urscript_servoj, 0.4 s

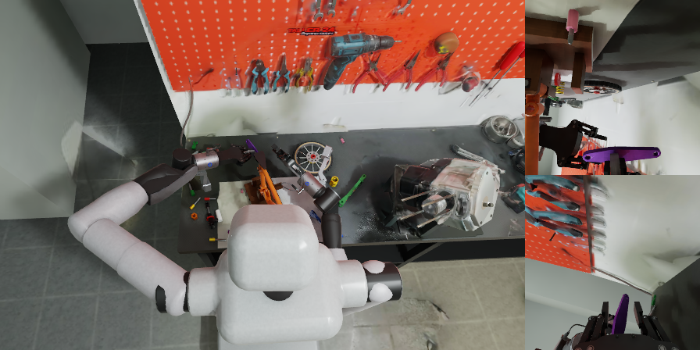R joints -2 -4 4 -99 73 42 9, 511 -43 168, 75 65 10, 23 -11 -97, 34. L joints -81 54 104 -90 100 1 26, 503 49 170, 37 -87 -33, 90 42 -10, 12. Camera -117 42 1152, 47 -3 -88, -5 -100 1
servoj([-0.0403, -0.0740, 0.0639, -1.7341, 1.2754, 0.7345, 0.1622]) # right
rq_move(133) # right
servoj([-1.4190, 0.9411, 1.8147, -1.5780, 1.7410, 0.0137, 0.4617]) # left
rq_move(212) # left

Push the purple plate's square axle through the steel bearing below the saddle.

servoj([0.0552, -0.1080, 0.0720, -1.6546, 1.5753, 0.7660, -0.0669]) # right
rq_move(130) # right
servoj([-1.3261, 0.7862, 1.7526, -1.2848, 1.6990, 0.2534, 0.6937]) # left
rq_move(255) # left
